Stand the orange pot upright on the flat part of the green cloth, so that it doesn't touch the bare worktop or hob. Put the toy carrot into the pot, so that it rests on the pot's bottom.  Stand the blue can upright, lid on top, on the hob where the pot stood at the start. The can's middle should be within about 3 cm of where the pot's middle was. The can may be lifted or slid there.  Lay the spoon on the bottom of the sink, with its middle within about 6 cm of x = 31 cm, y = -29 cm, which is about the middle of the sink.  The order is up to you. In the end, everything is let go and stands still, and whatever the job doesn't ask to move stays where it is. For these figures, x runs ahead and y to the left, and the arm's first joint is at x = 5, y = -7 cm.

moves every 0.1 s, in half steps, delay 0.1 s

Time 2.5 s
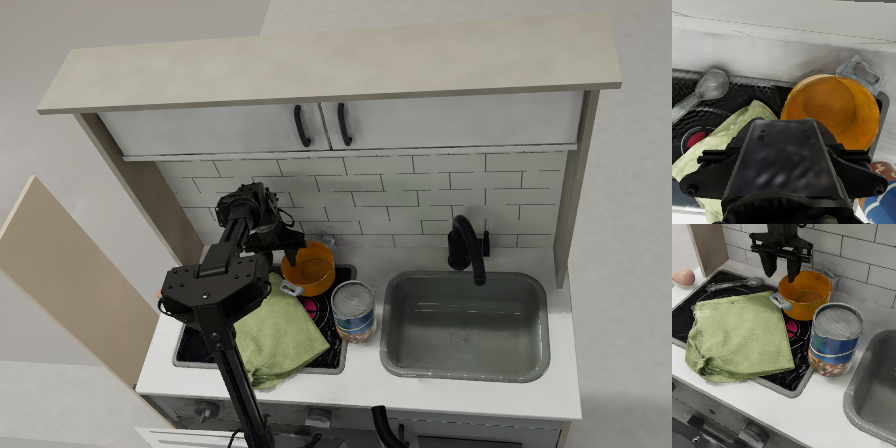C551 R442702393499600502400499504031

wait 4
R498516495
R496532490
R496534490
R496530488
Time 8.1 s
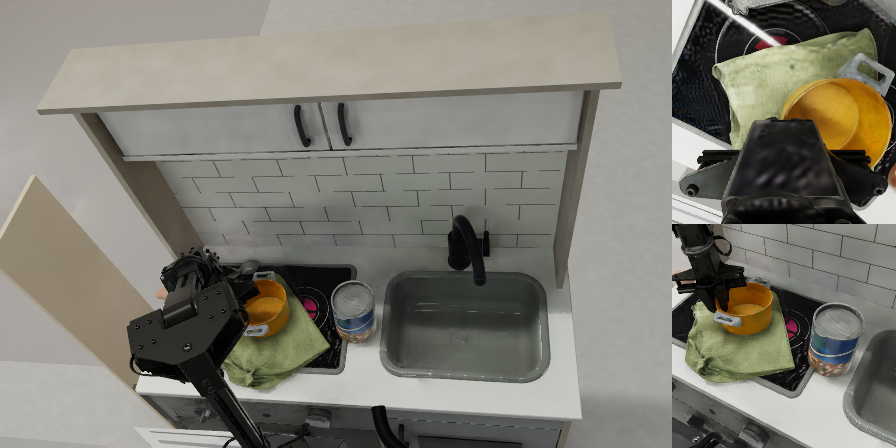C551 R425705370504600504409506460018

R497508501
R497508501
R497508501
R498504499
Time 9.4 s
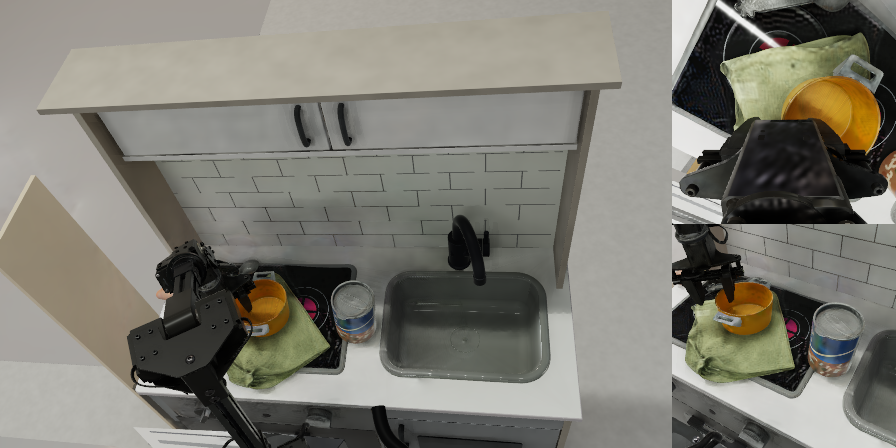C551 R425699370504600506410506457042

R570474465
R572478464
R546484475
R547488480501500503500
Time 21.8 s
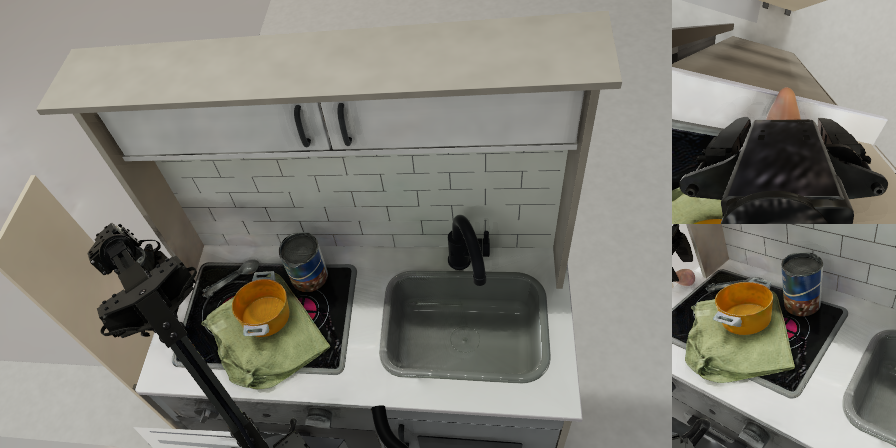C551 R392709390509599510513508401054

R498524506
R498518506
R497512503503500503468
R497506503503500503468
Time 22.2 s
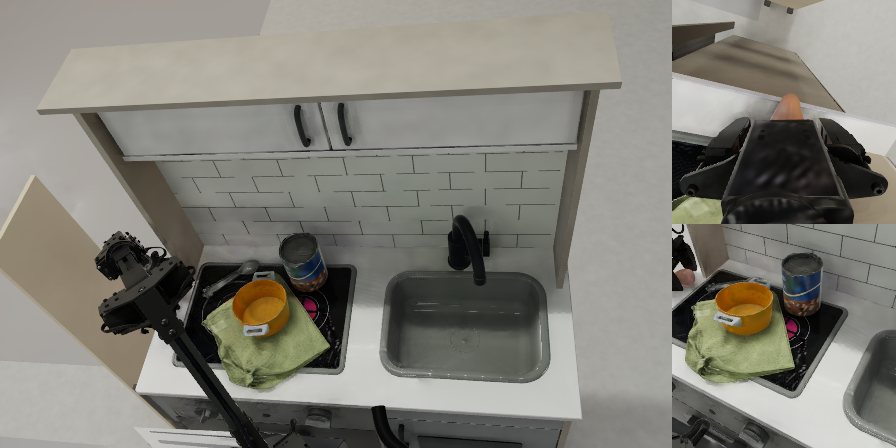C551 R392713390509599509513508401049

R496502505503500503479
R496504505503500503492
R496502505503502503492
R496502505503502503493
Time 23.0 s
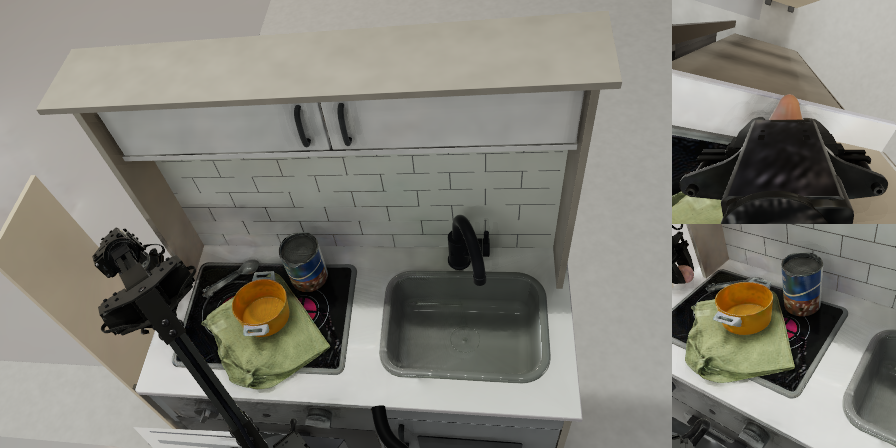C551 R392709391509599510513509401030

R494492493
R497494492
R497494492
R494494493
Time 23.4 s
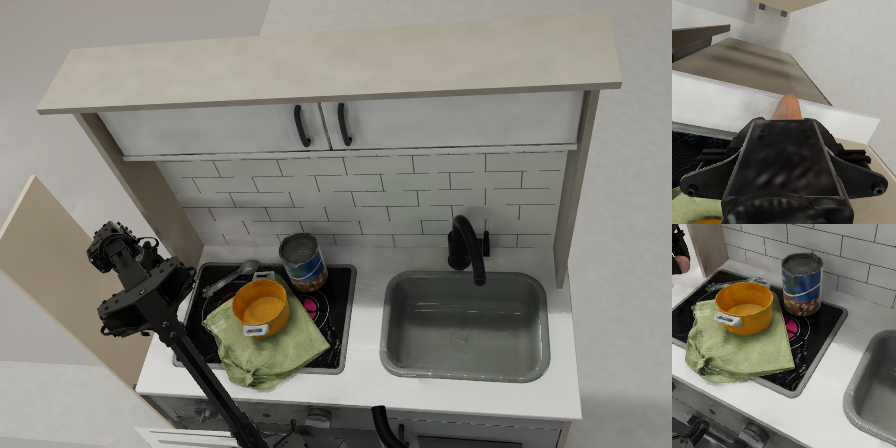C551 R391707391508599511513510401030

R496496494
R497498497
hold
hold
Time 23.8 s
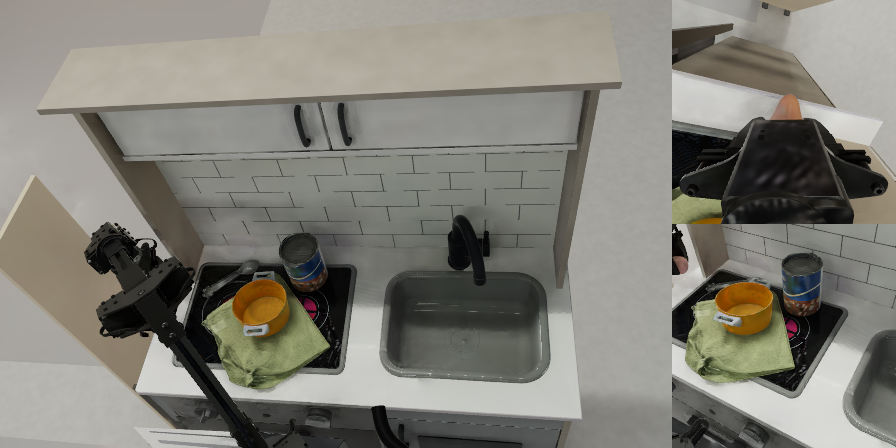C551 R391707390509599510513509401030

hold
R506488474500498500490
R511476451500496500490
R531462443497490501490
R548454450499488504490
R563460467498488506490
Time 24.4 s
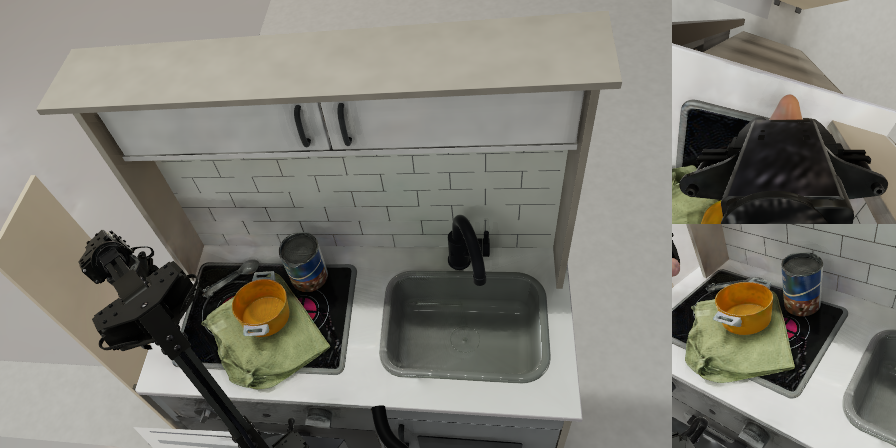C551 R394701381510599509518507402030

R570468481498490506490
R565478489497492503490
R563486493499492504490
R569492493498492506490
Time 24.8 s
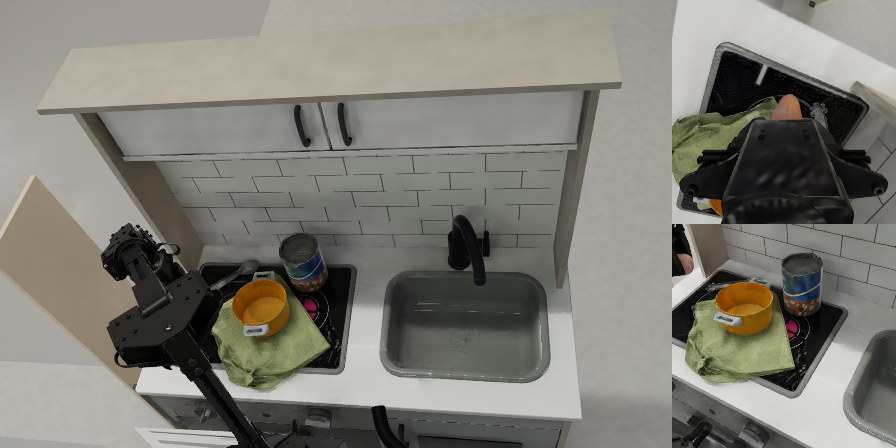C551 R407695377508599507527505404029

R571496494498494506504
R569500499500492504500
R569506499500490504490
R567508499500494504490
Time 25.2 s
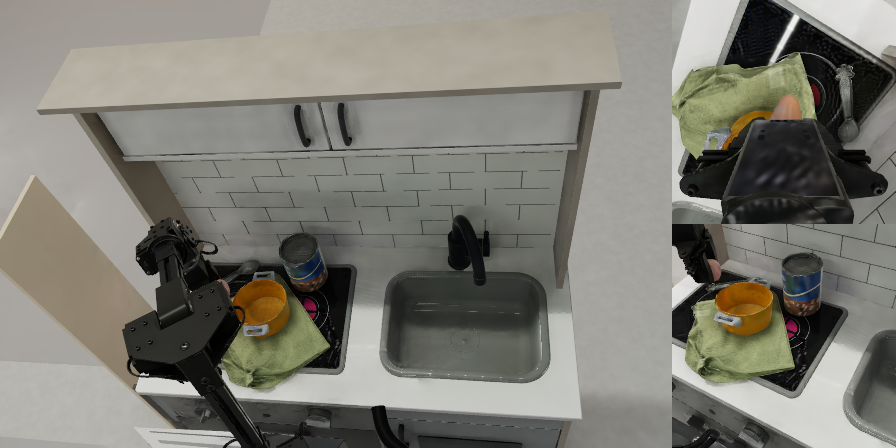C551 R421694375507600504535501406030

R562512497500498504490
R554514494
R534528496
R513538501
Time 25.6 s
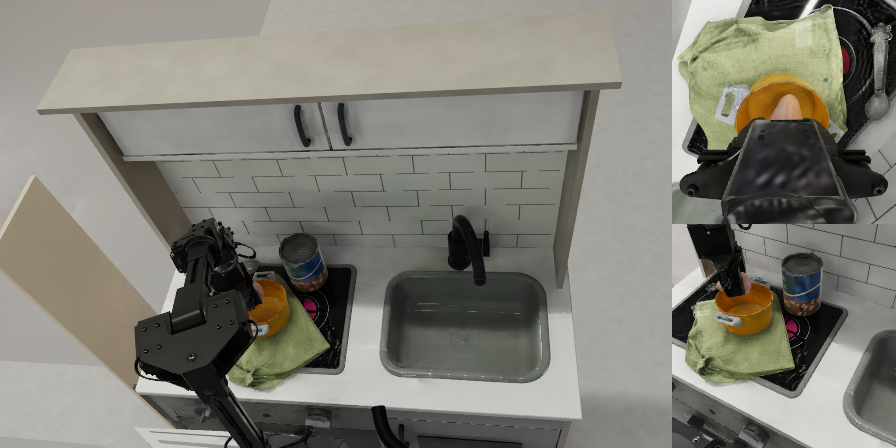C551 R433697374506600502538500407029

R504540501
R502528501
R504524501502500501504
R501524503
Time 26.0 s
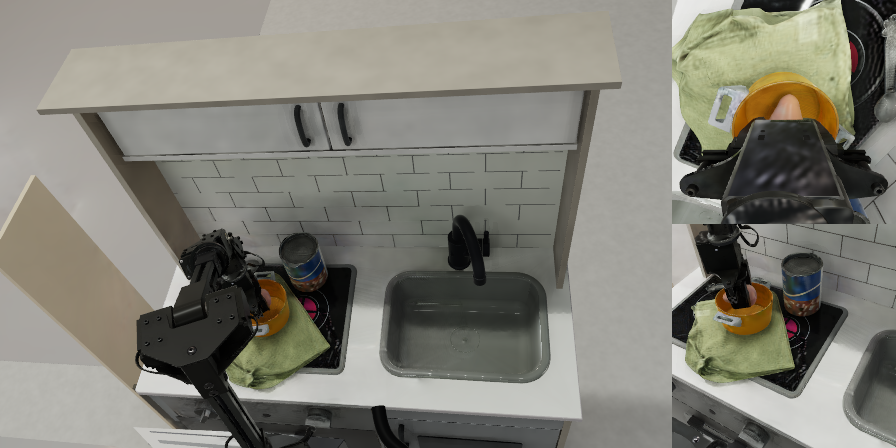C551 R434702374506600504537501407029

R502524501502500501490
R504522501
R503518503
R503518503
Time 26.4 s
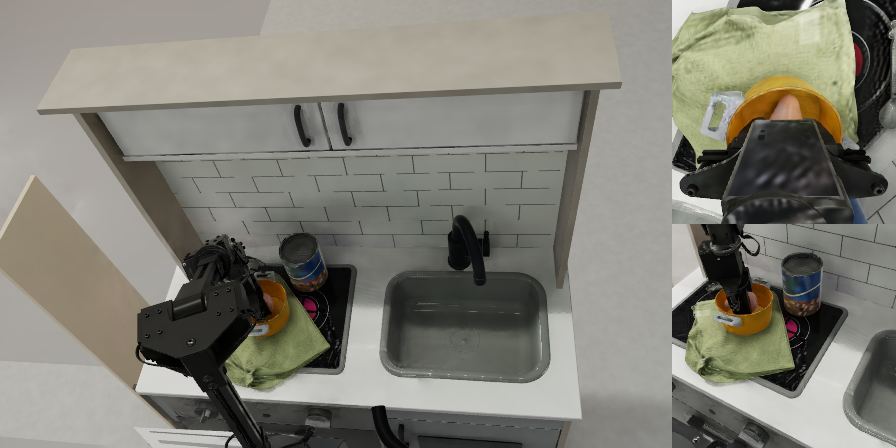C551 R434705374506600504538501407030

R503518503
R504516501
R504512501504500501514
R503506503504500501512
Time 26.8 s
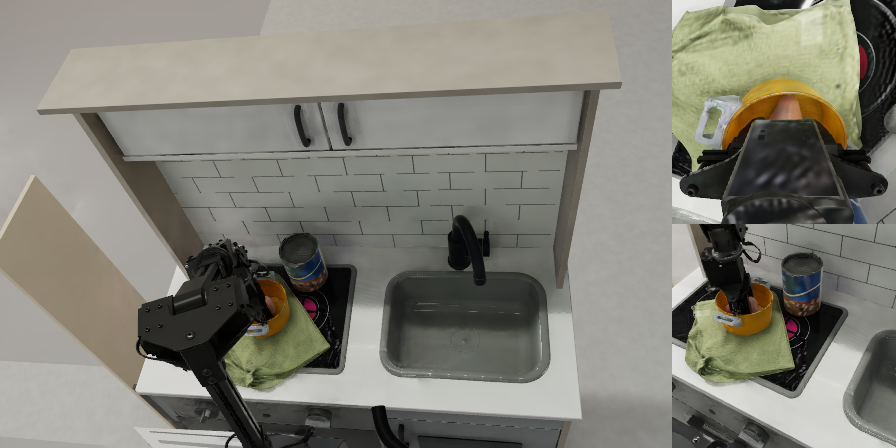C551 R434707374506600504538501407031

R503506503504500501508
R503504503
R501504503
R502504501
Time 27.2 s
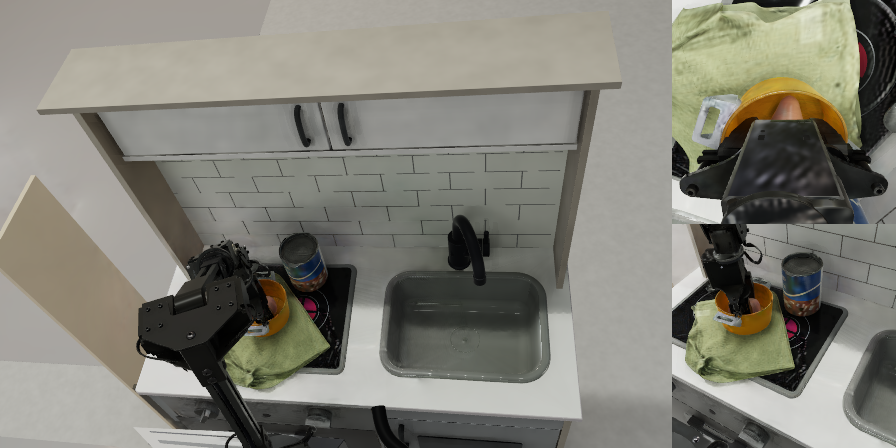C551 R434708374505600505538503408040

hold
hold
hold
hold
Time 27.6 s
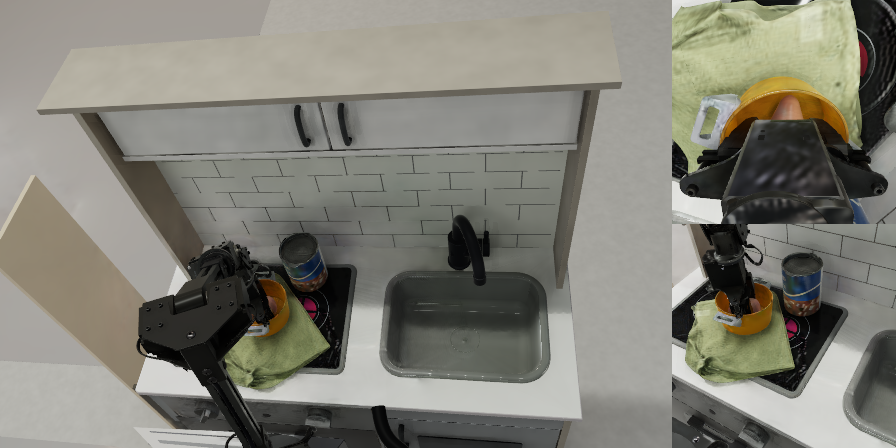C551 R434708374505600506538503408040

R498474506
R496450509
R494438504
R491432505
R476454516497498501493
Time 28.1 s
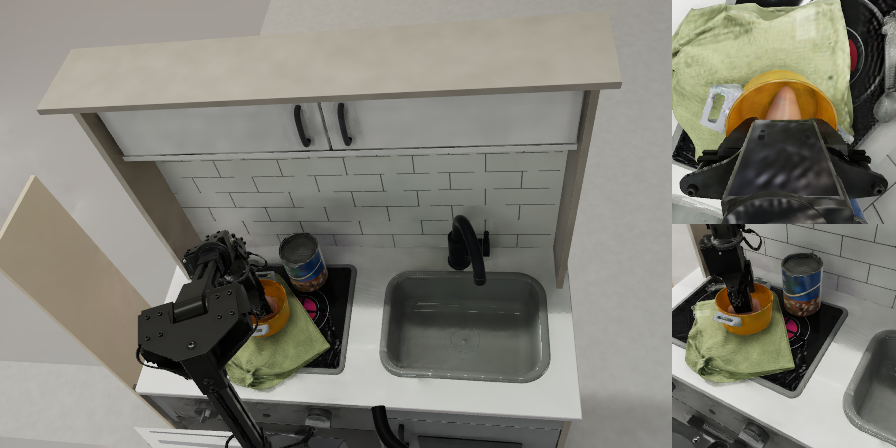C551 R434703375505600505538502407040

R458476531497494501493
R446494543497490501500
R446506545495490502500
R445508547495490502500
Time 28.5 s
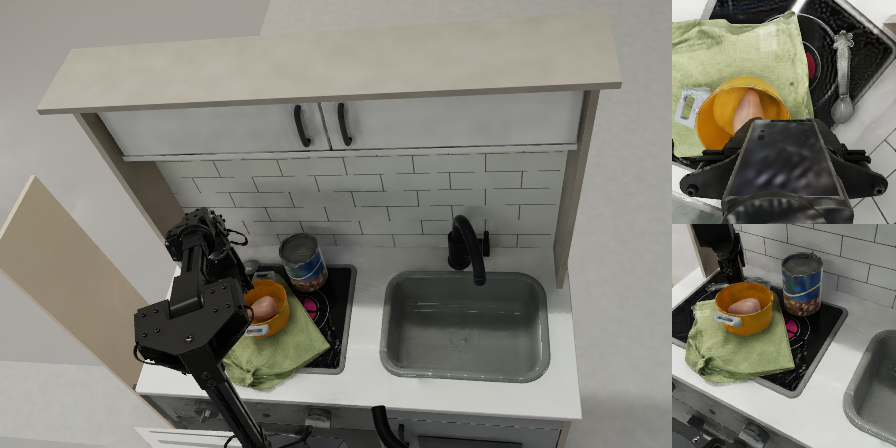C551 R428696381504600507542505409034

R448516544495490502500
R452522539495490502500
R460522529493490502500
R472514517494492500500
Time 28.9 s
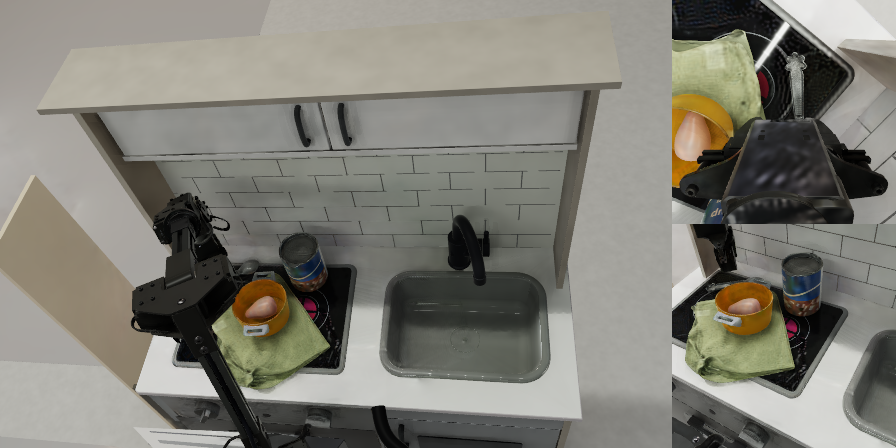C551 R418700392501600506547505412034

R484516509496496500500
R488520504
R490520503496496499500
R490516503
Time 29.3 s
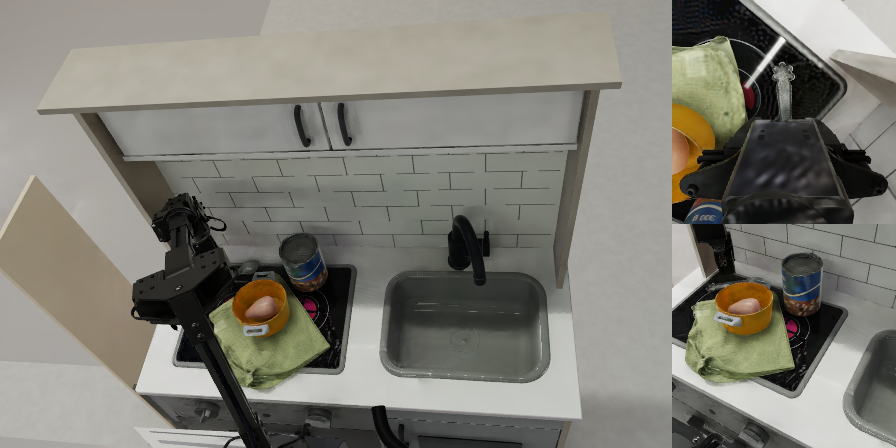C551 R415704394501600503549502413034

R490512504
R489510506501498503500
R491510507
R489510506501496503500
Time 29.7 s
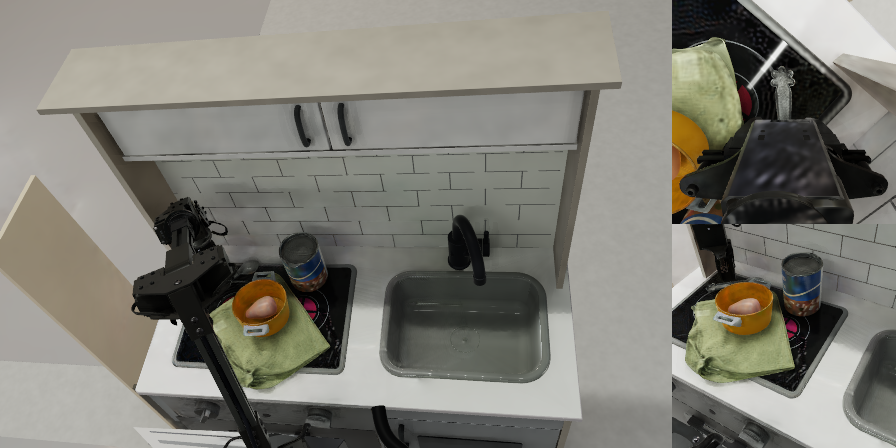C551 R415708394501600501550501414034

R491506507
R491502505
R492498503
R492496503
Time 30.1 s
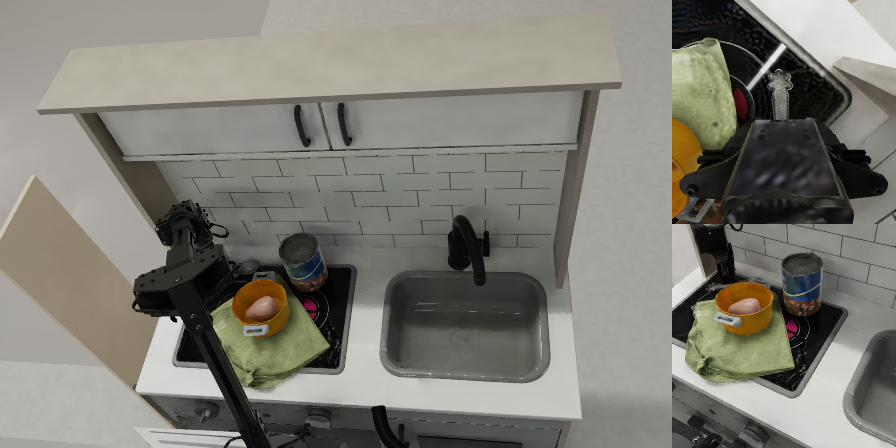C551 R414709395501600501551501414034

R492496503
R492496503
R492496503
R495498502
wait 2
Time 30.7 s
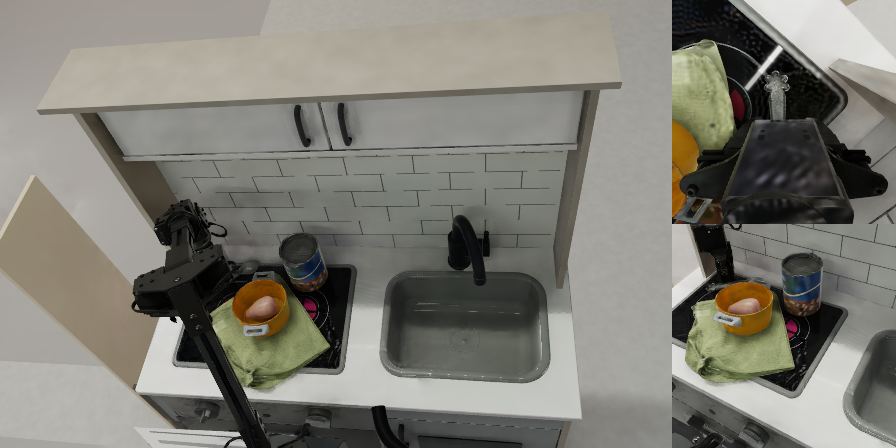C551 R414709395500600502552501414034

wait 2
R501512496
R505526493
R505528493
R504526491
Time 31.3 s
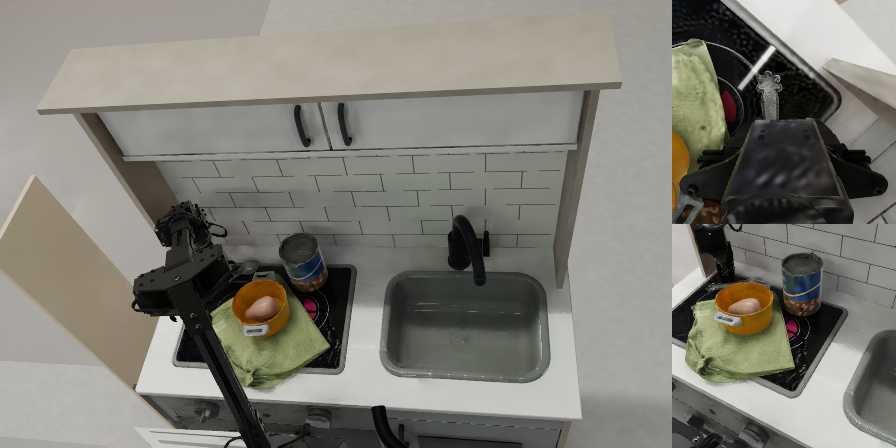C551 R413711396499600504552504415034

R503520493
R505516493
R505512493498500499466
R504506495498500499466
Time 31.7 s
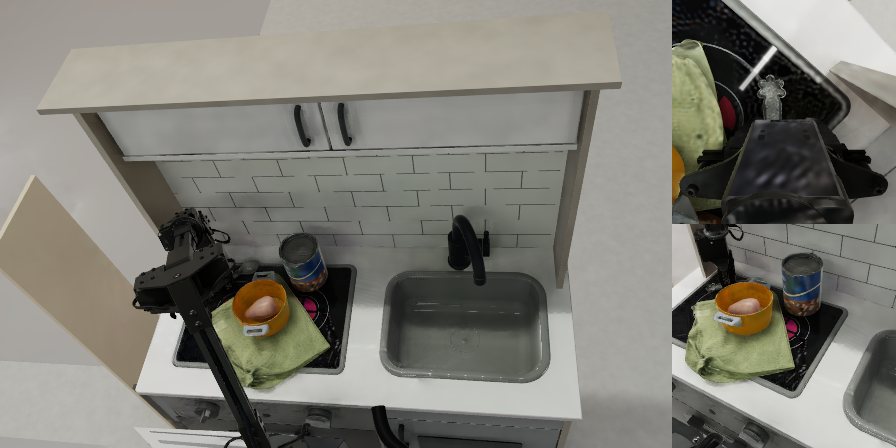C551 R413714396499600504552504415034

R501504496498500499480
R504504495496500499488
R504502495498500499488
R502504494498500499488
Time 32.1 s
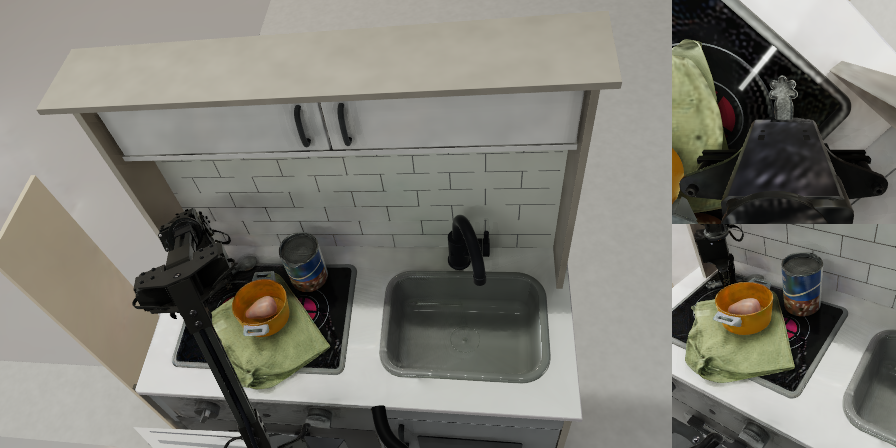C551 R413714396499600504552504415013

R500474500
R500442504
R499452504
R498472506
R500490500
R501494498
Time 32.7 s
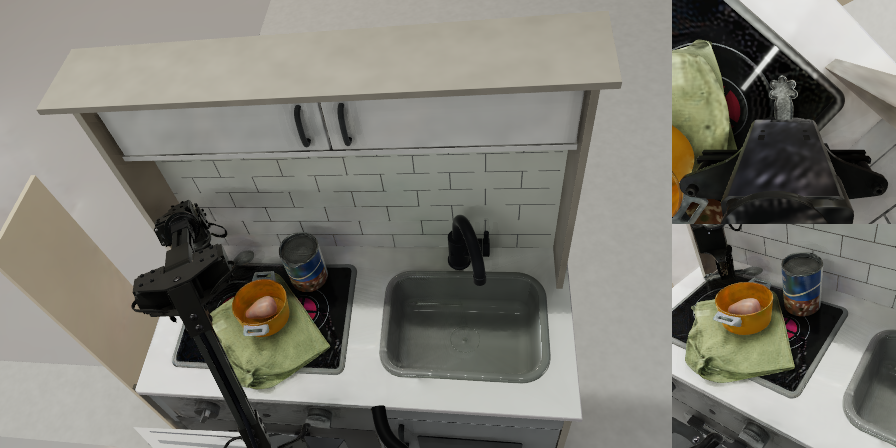C551 R413710396499600503552503414013

R503494499
R501494498
R500496500
hold
